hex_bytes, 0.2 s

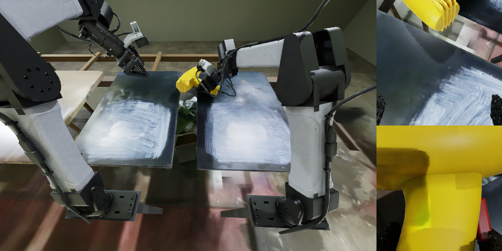R 64 407 540, -57 74 35, 52 -1 85, 69. L -183 267 469, 53 82 21, 38 -2 -92, 93. Camera 453, -1 81 58, 100 2 0

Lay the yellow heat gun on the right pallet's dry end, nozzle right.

7848807F373B7A993D943800800800800800800003
